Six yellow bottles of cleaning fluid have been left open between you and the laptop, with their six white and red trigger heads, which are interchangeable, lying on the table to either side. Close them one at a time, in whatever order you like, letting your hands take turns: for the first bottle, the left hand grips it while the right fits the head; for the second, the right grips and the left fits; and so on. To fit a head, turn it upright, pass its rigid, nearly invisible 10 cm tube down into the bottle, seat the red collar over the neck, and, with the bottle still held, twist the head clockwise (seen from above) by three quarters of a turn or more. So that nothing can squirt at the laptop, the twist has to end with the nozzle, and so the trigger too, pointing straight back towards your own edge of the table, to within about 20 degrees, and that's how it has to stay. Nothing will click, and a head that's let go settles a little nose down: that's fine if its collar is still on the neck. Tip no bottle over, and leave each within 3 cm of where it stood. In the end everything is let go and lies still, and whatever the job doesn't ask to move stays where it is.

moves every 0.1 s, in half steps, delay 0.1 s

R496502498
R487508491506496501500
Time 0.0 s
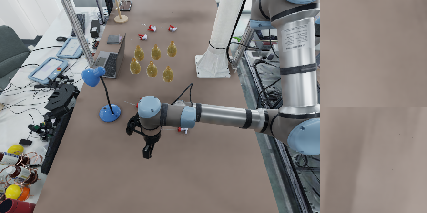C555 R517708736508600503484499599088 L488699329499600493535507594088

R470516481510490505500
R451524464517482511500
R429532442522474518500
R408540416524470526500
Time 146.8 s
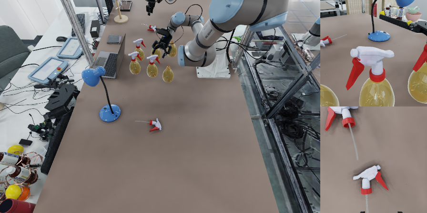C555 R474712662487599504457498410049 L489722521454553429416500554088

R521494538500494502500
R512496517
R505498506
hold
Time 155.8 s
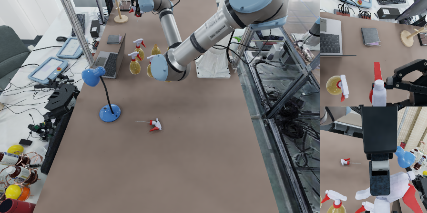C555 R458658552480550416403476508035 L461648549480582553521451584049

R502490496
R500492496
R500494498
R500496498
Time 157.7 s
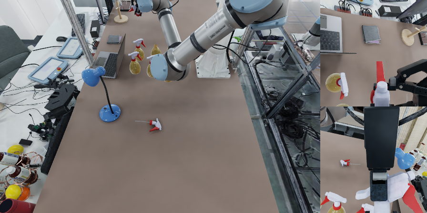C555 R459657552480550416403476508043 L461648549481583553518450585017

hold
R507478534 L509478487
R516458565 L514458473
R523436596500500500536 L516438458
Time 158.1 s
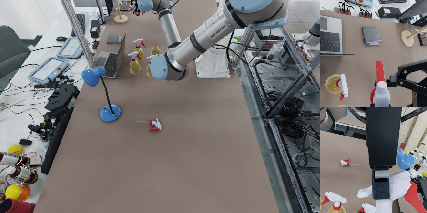C555 R459656552480550416403476508053 L461647549481582553519450584017

R529422618500500500535 L517428448
R522438594500500500535 L514444457
R518456569500500500535 L509462469
R512476539500500500526 L506480479
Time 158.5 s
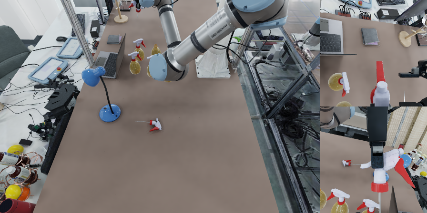C555 R461648564480550416403476508069 L463639545481582554519450584017

R506488522500500500512 L503492488
R503494510 L501500492
R501498506 L499504494
L500504496
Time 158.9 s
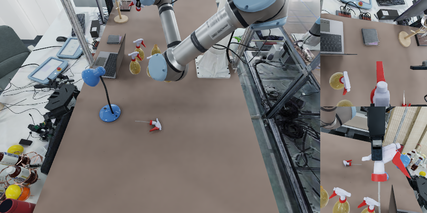C555 R463646568480550416403476508088 L463637543481582553519450584017

L498504498
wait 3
R501538492500504496500
R512634481497510486500
R542766472498520474500
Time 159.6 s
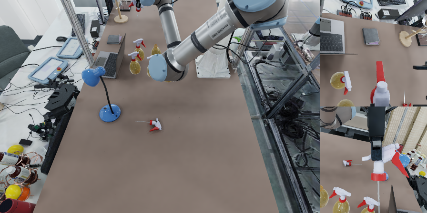C555 R462647568480550416403476509088 L463637542481583553519450584017

R542750474498518476500
R538698481498514482500
R577766489502518476500
R566708494502514482500
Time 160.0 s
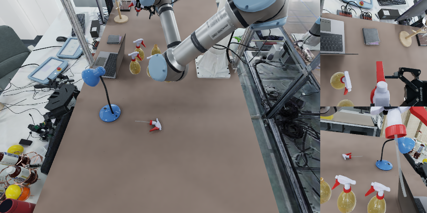C555 R466674565479551417402485516088 L463638542481583553519450584017

R615794508506520473500
R597732509506516479500
R629764525508518477500
R600694523507512483500
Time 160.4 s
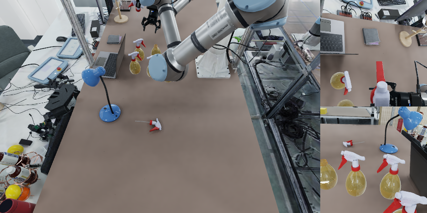C555 R476704565478554419403494523088 L463638542481583553519450584017

R597670526507512485500
R568614520505508490500
R545572512503504494500
R527542506
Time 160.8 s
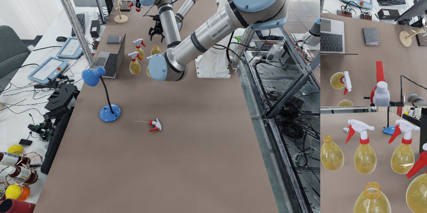C555 R487725568477558422404499528088 L463637543481583553519450584017

R514522503
R508512499
R506506499
R504504498
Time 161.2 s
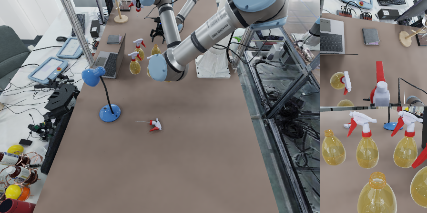C555 R490728569477559422404500528088 L463637543481582553519450584017

hold
hold
hold
hold
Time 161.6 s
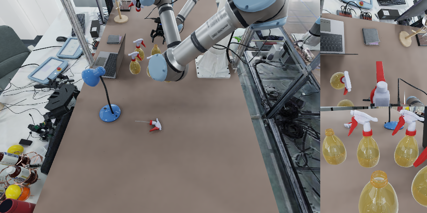C555 R490729569477559422404500528088 L463637543481582553519450584017

hold
R495510492
R487540469
R479578442
R474610414
R477620402
R482606411
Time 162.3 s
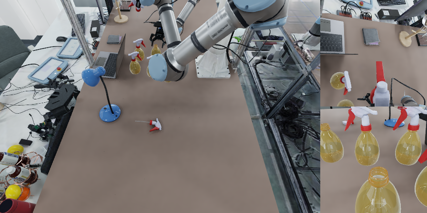C555 R488737563477559422404500528088 L463637543481582553519450584017

R490574437
R494546460
R498524478
R499510490
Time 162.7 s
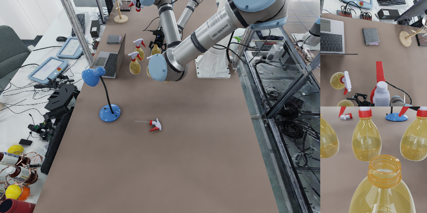C555 R486747555477559422404500528088 L463637543481582553519450584017

R499504494
hold
hold
hold
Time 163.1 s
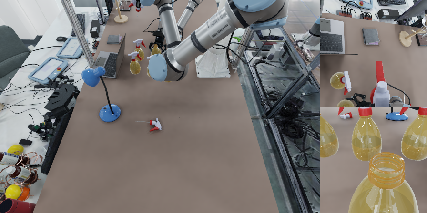C555 R486748554477559422404500528088 L463637543481582553519450584017

L501514506497494494490
L506550526490478481490
L516600549477454464490
L536650569463430449490
L565686581449410440490
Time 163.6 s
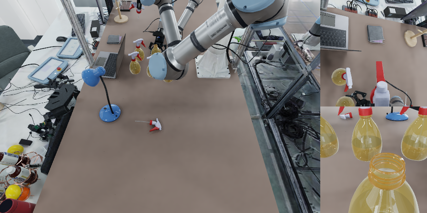C555 R486748553477559422404500528088 L464643545483586548508452587017

L597702578438400439490
L622692565431400446490
L629664549432410456490
L613620532443432469490
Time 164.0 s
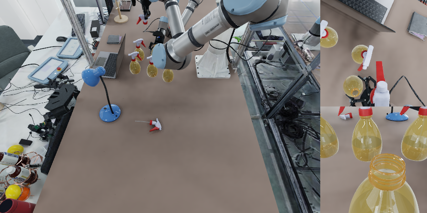C555 R486748553477559422404500528088 L475669555494598518458481589017

L582576517460454481490
L551542510477474490490
L526520504488486495490
L512510503494494499490
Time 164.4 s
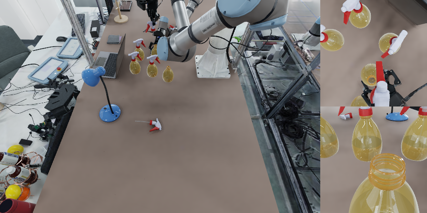C555 R486748553477559422404500528088 L484677557500600502442498582017

L506504501
hold
hold
hold
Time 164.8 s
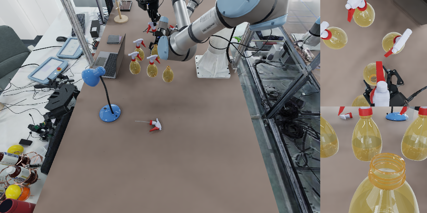C555 R486748553477559422404500528088 L485678558500600500441500581017

hold
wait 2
R500500500500500500472 L498500500500460500490
R500500500500500500473 L498500500500418500490
R500500500500500500472 L498500500500380500490
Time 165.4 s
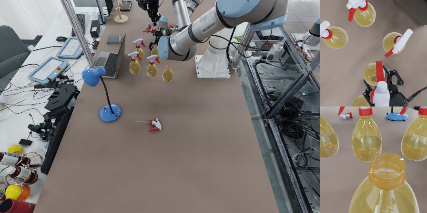C555 R486748553477559422404500528088 L485678558500600500437500578017

L498500500500354500490
R500500500500500500479 L498498500500342500490
R500500500500500500479 L498498500500336500490
R500500500500500500479 L500498500500334500490
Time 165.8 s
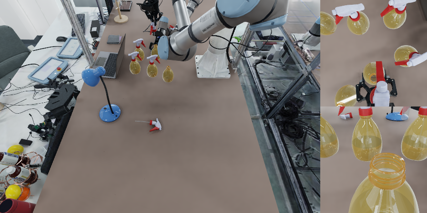C555 R486748553477559422404500528081 L485678558500600500405500533017

L500500498500332500490
L500500498500372500490
L502502498500412502490
L504504500500450500490
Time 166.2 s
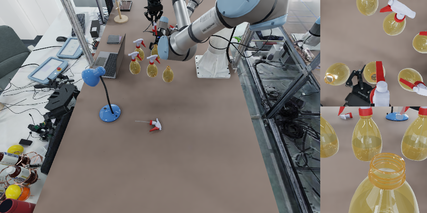C555 R486748553477559422404500528081 L485678558500600500405500468017

L504506498500476500490
L506508497500488500490
L506510497
L506510495
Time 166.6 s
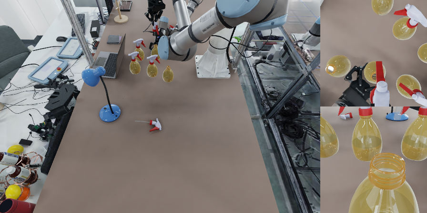C555 R486748553477559422404500528081 L486678558500600500411500454017

L506510495
L504508496
L502506498
L502506498
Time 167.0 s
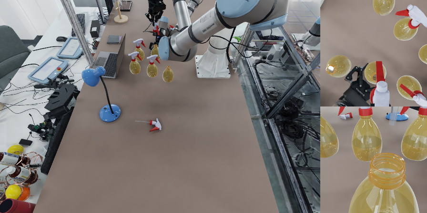C555 R486748553477559422404500528081 L486679558500600500412500453017

L500504498
L500504498
hold
hold
hold
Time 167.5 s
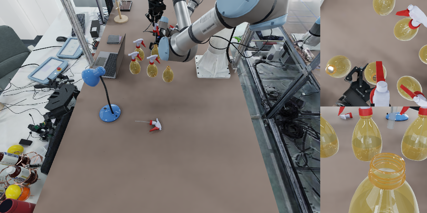C555 R486748553477559422404500528081 L486680558500600500412500453017

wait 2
L498534502
L498612504
L500688502
L504710498
L504670496
L506614495
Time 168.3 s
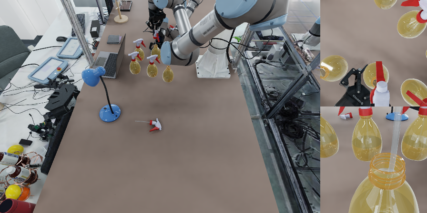C555 R486748553477559422404500528081 L486697558500600500412500453017

L504564496
L502532498
L500516498
L500508498
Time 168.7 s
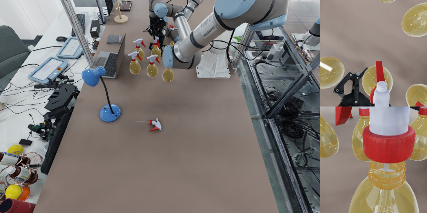C555 R486748553477559422404500528081 L487707558500600500412500453017

L500504498
hold
hold
hold
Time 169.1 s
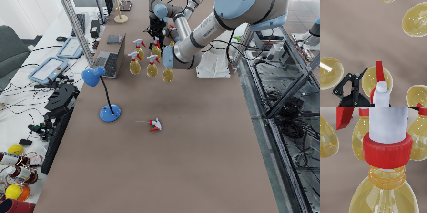C555 R486748553477559422404500528081 L487708558500600500412500453017

hold
L498502500
L498506500
L496508500
L496508500
L498506500
L498504500
hold
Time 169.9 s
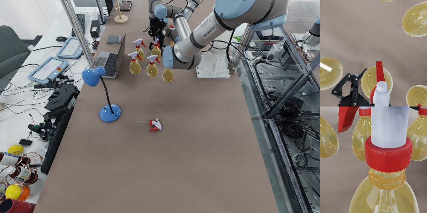C555 R486748553477559422404500528081 L487709557500600500412500453017

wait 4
L502500500
L502502500
L502504500
L502506502
L502506502
L502508502
L500508500
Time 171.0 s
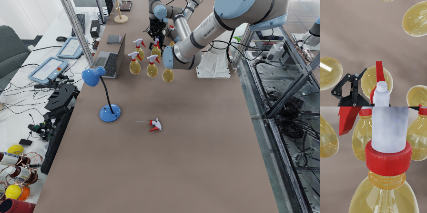C555 R486748553477559422404500528081 L487710558500600500412500453017

L500510500
L498508500
L500510500
L500508500
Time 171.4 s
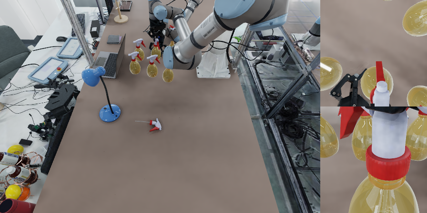C555 R486748553477559422404500528081 L486711558500600500412500453017

L500508500
L500506500500548500490
L502504498500594500490
L502504498500638500490
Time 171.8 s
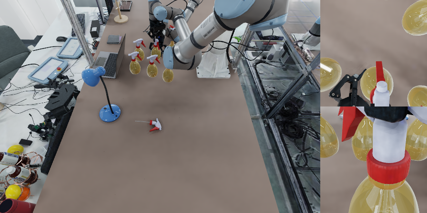C555 R486748553477559422404500528081 L486712558500600500409500458017

L502502498500666500490
L502500498500680500490
L502500498500688500490
L502498498500694500490
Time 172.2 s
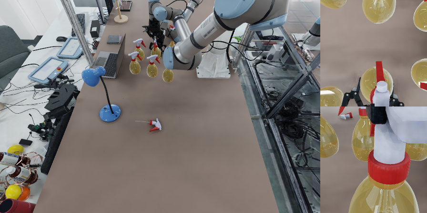C555 R486748553477559422404500528081 L487712557500600500402500518017

L502498498500700500490
L500498500500706500490
L500498500500712500490
L500498500500718500490
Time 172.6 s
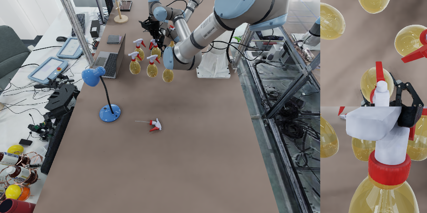C555 R486748553477559422404500528081 L487712557500600500437500578017

L500498500500722500490
L500498500500728500490
L500498500500734500490
L500498500500740500490
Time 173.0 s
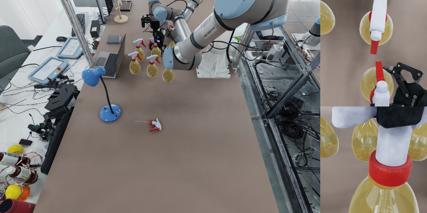C555 R486748553477559422404500528081 L487712557500600500512500599017

L498498500500746500490
L500500500500500500490
L500500500500500500490
L500500500500466500490
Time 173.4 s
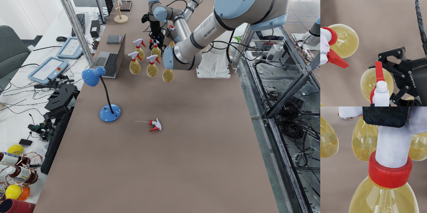C555 R486748553477559422404500528081 L487712557500600500559500581017

L500500500500460500490
L500500500500474500490
L500500500500486500490
L500500500500494500490
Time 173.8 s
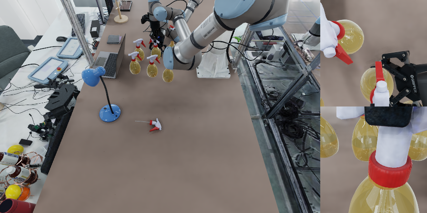C555 R486748553477559422404500528081 L487712557500600500547500588017

hold
hold
hold
hold
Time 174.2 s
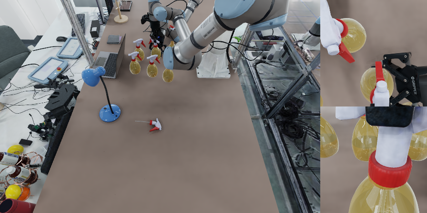C555 R486748553477559422404500528081 L487712557500600500544500590017

L498500500500512500490
L496500498500522500490
L496500496500528500490
L496500496500524500490
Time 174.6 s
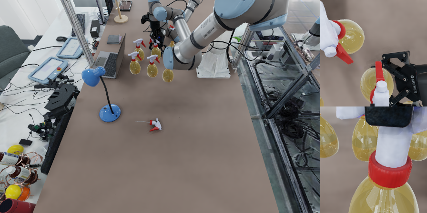C555 R486748553477559422404500528081 L487712557500600500548500588017

L496500496500516500490
L496500496500508500490
L496500496
L496500496
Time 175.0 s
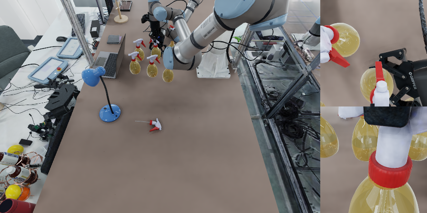C555 R486748553477559422404500528081 L487712557500600500556500583017

L496500498
L496500498
L496500498
L496500498
L498498496500512500490
L499498494500524500490
L499498494500528500490
L499498494500538500490
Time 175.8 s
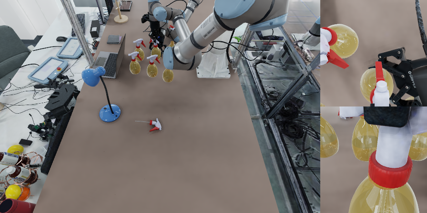C555 R486748553477559422404500528081 L487712557500600500560500580017

L499498494500546500490
L498498496500568500490
L498498496500588500490
L496498496500604500490
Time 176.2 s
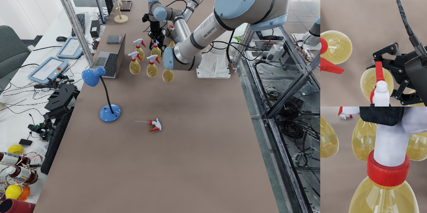C555 R486748553477559422404500528081 L487712556500600500574500567017

L496498496500614500490
L496498498500620500490
L496498498500622502490
L494498501500624502490
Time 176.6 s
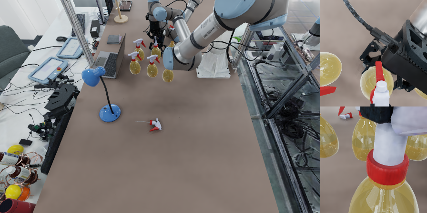C555 R486748553477559422404500528081 L486712556501600500596499526017

L496498500500624502490
L496498502500626500490
L496498502500626500490
L496498502500626500490
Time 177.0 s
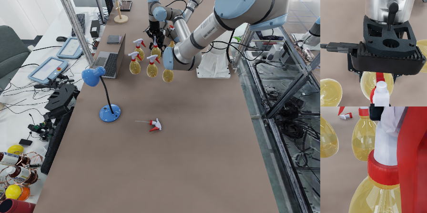C555 R486748553477559422404500528081 L486712556500600500597500474017

L498498504500624500490
L498498504500624500490
L498498504500624500490
L498498504500624500490
